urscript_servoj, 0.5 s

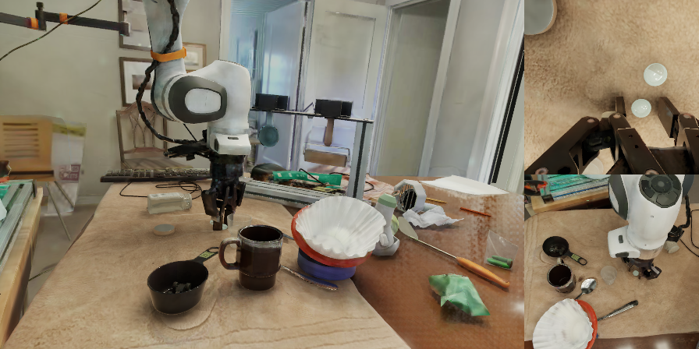R joints 1 28 0 -141 -3 168 59, 465 10 12, -1 0 -100, 83 56 -1, 38. Camera 209 -652 295, 45 86 -22, 89 -45 7
servoj([0.0148, 0.4944, -0.0075, -2.4541, -0.0445, 2.9390, 1.0219])
rq_move(146)

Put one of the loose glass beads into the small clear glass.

servoj([0.0139, 0.4529, -0.0070, -2.4698, -0.0437, 2.9219, 1.0210])
rq_move(255)
